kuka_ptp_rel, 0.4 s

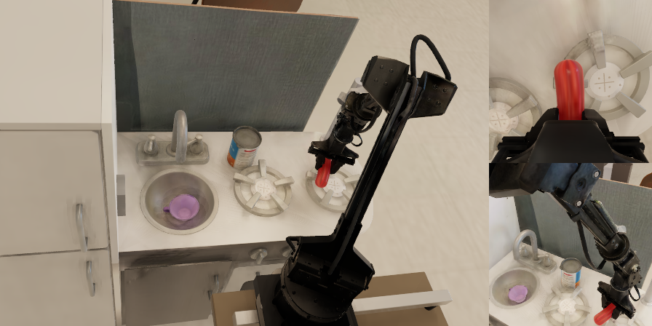R joints -27 37 15 2 39 -9, 305 -157 87, 0 1 -100, -35 -94 -1, 24. Camera -196 252 768, 58 -26 -77, -17 -97 20

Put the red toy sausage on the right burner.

PTP_REL {A1 -4.65, A2 7.98, A3 -7.20, A4 0.20, A5 -0.84, A6 -4.26}
GRIP(13.2)
